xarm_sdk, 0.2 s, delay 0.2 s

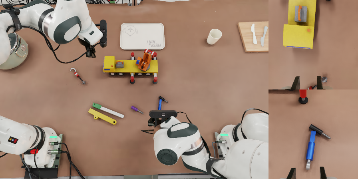R 106 -121 95, 58 -7 -81, -2 -100 8, 38. L 399 224 260, -1 0 -100, -100 -6 1, 28. Camera -86 10 1033, 35 1 -94, -1 -100 -1
right.set_servo_cartesian([105.6, -121.2, 95.3, 174.7, -35.5, 1.9])
right.set_gripper_position(358)
left.set_servo_cartesian([399.0, 223.6, 260.1, 179.2, 0.2, -86.6])
left.set_gripper_position(264)

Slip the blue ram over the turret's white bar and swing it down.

right.set_servo_cartesian([106.3, -122.4, 52.7, 182.4, -45.0, -11.5])
left.set_servo_cartesian([401.4, 222.8, 260.0, 179.8, 0.3, -86.7])
left.set_gripper_position(260)
